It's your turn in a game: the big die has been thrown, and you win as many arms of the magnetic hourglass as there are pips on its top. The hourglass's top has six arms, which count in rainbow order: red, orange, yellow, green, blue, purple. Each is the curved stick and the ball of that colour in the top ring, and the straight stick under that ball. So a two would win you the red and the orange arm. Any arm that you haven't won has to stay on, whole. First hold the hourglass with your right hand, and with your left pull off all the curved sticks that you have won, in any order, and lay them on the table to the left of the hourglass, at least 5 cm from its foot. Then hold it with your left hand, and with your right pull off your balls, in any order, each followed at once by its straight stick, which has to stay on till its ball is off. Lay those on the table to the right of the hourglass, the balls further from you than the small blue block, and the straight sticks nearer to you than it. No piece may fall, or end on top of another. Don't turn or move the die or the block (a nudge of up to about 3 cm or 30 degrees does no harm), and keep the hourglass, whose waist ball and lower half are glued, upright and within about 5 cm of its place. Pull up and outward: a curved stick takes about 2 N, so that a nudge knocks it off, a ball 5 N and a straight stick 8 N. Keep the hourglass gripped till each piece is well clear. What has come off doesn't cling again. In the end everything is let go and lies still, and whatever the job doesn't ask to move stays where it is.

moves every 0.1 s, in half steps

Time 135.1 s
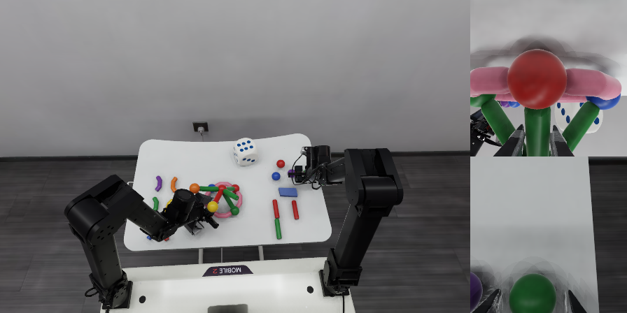C557 R567728374500587549600500500044 L482719343557561555430500572017

hold
R500484500
R500468500
R492444495498498500500
R484428493
R452434471494490500486
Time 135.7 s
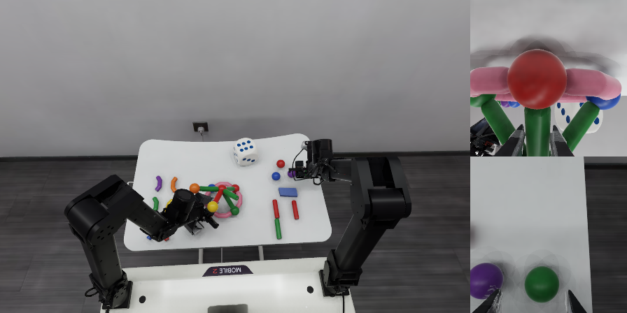C557 R564717374499587549600500502041 L482719343557561555430500572017

R421446453490484499486
R398450437484474499491
R390446431482470497500
R388442430480464495500
R389442428476460492500
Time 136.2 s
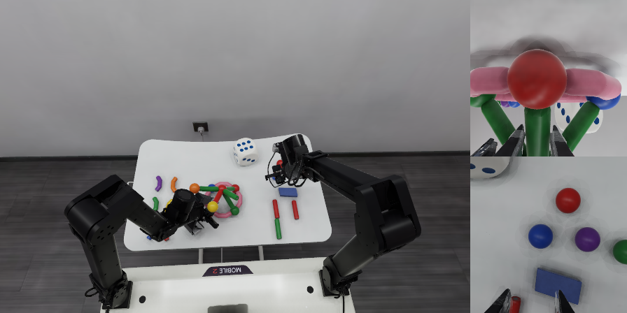C557 R538704360488592537596501529030 L482719343557561555430500572017

R391444427477462490500
R391444425479462491500
R393448425483466489500
R395450427483470487500
R402460433485470487500
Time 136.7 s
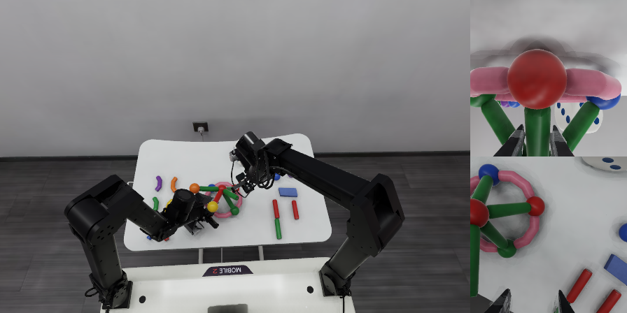C557 R508691345484597520582502558030 L482719343557561555430500572017

R414468438487470485500
R447490456489476485500
R472504472491480487500
R497508488495490492500
R502500494498494496500
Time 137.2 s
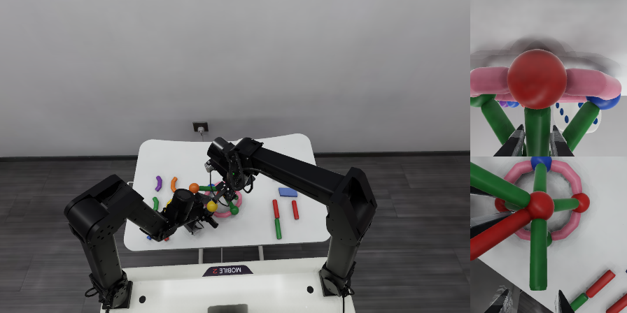C557 R497689337489599511572500569030 L482719343556561555430500571017

R504496496
R504496498
R504496498
R504496498
R502496498
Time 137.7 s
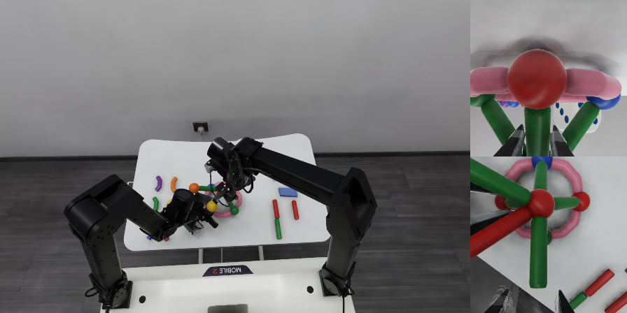C557 R497689337489599511571500570030 L482719343556561555430500571017

hold
hold
hold
hold
R500512502
R498526504
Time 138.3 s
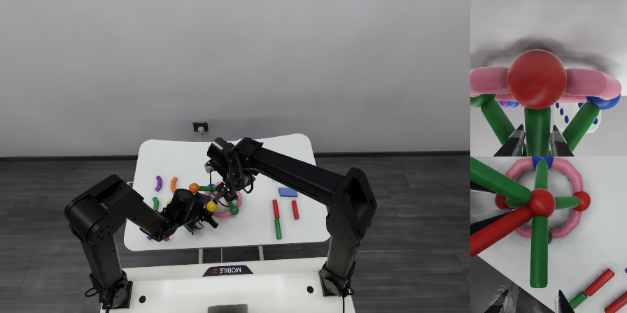C557 R497690337489599511571500570030 L482719343556561555430500571017

R495542508 L502502500
R493552510 L502506500
R495546510 L502504500
R495538508 L500504498
R496524506 L500504498
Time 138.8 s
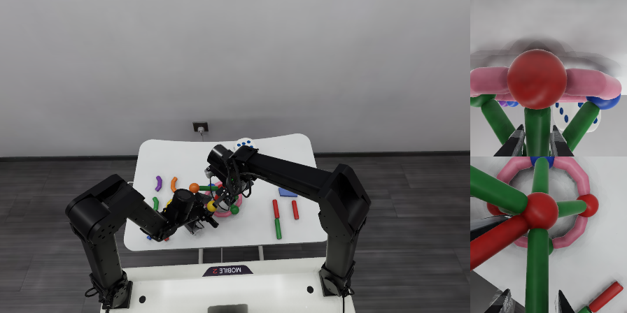C557 R496699338489599511571500570030 L482719343557561556430500571017

R498518504 L500504498
R498510504500502500470 L500504498
R500508502500502500470 L500504498
R500506500498502500484 L500504498
R498506500500500500484 L500504498
R500506500500500500484 L500504498
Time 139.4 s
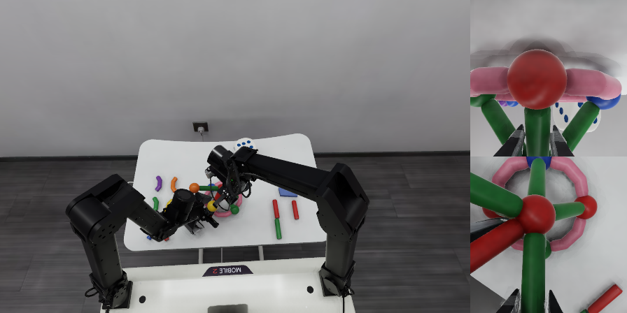C557 R497700339490599512571499570017 L482719343557560556430500571017

R502504498 L498504498
R504502494 L498504498
R507500492 L498504498
R509498491 L498504498
R511496489 L498504498
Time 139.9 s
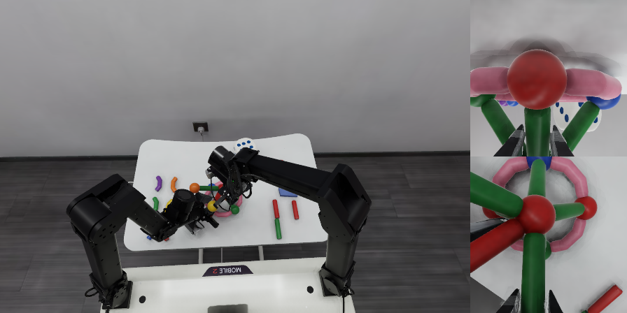C557 R497700339489599513571499570017 L482719343557560556430500571017

R511494487 L498504498
R513490485 L496504500
R513488485 L496504500
R513480485 L494504502
R511474487 L490504505
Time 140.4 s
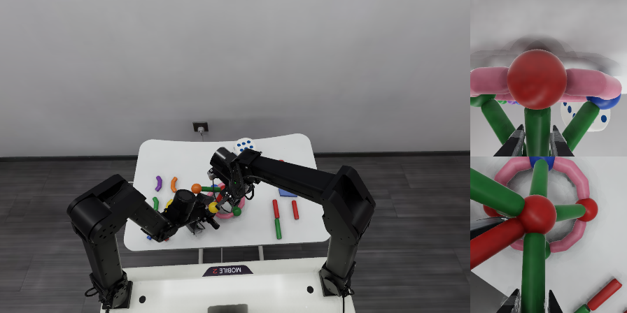C557 R499699337490599512571498570016 L484719342560559554433501574017

R509462489 L488506505500494502490
R505454490 L488506505500494504490
R500464496 L498500498
R502474496 L500496496
R502484496 L500498496
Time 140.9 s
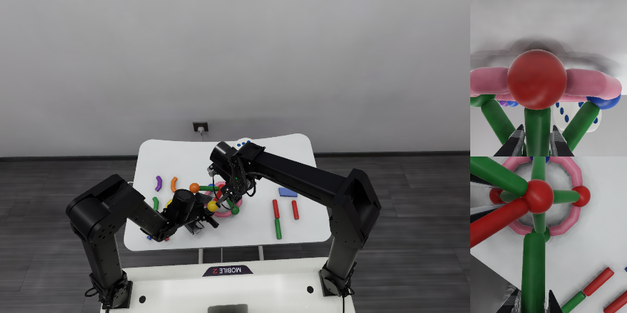C557 R499692336490599512571498571016 L482719343557561556430500571017

R502490496
R500494498 L502498498
R500494498 L502498498
R500494498 L504498496
R500494498 L504498496
R500496498
hold
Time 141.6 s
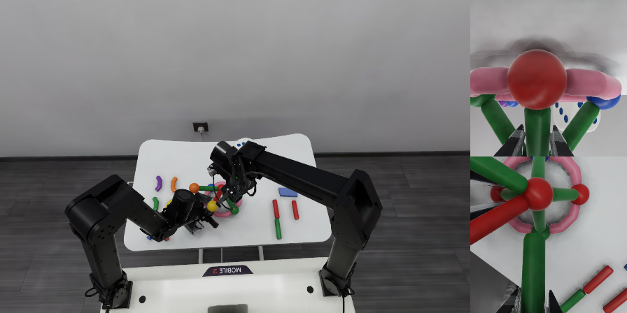C557 R500691336490599512571499571016 L482719343556561556429500571017

hold
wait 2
R508510503502504500490
R516520505504508498490
R533544512514526497490
R547560519524542498490
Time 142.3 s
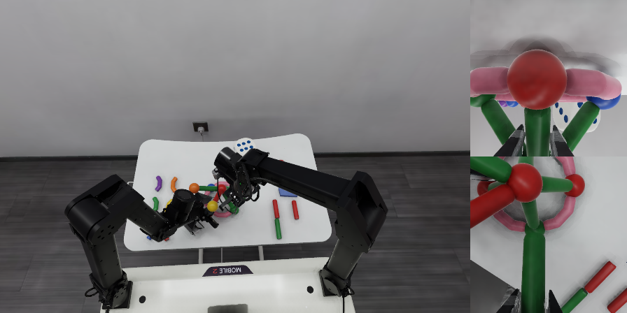C557 R504696335493598516577495564016 L482719343556561556429500571017

R554568526536562502490
R554568532546574507490
R556570536551582513490
R556568536555586520490
R556566536553578522490
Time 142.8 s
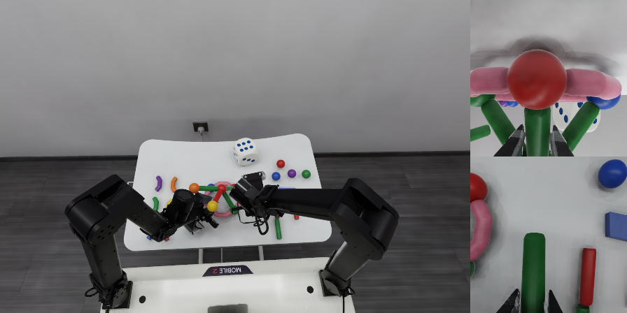C557 R519715339507588548599488508016 L482719343556561556429500571017

R554566534551568523490
R540558527535544516490
R525548522523526512490
R511536517516512507490
R509530511510506501490
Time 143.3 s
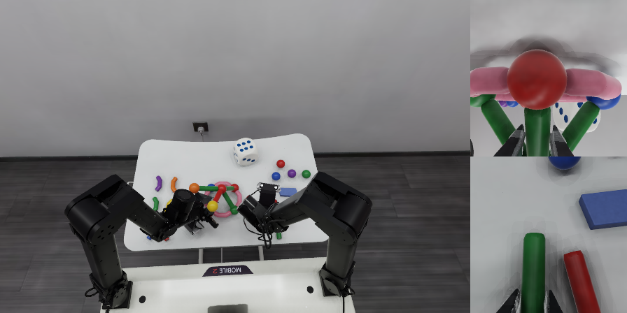C557 R525728341512579560598499482016 L482719343556561556430500571017

R507516511506502498490
R508508507504502496490
R508504505504502496514
R510502503504502496512
R508500505504502496509
